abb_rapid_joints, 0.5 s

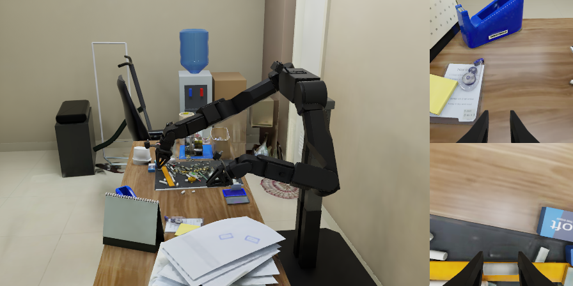R joints -62 2 65 -32 -59 -16 57, 657 -60 59, 35 8 -94, 22 -98 0, 32. L joints -2 -34 -6 110 32 14 -42, 434 326 135, 86 -3 -50, -3 -100 1, 20. Camera 533 1733 824, -8 -94 -34, -100 9 0
T_ROB_R: MoveAbsJ [-61.6,2.0,64.9,-32.1,-58.9,-15.5,56.7], vmax, fine, tool0;
T_ROB_R: g_MoveTo 32.0;
T_ROB_L: MoveAbsJ [-1.8,-33.9,-6.5,110.5,31.7,14.0,-42.0], vmax, fine, tool0;
T_ROB_L: g_MoveTo 19.6;

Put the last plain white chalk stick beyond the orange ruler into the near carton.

T_ROB_R: MoveAbsJ [-61.9,2.8,65.0,-32.8,-58.5,-16.0,56.6], vmax, fine, tool0;
T_ROB_R: g_MoveTo 21.5;
T_ROB_L: g_MoveTo 19.9;
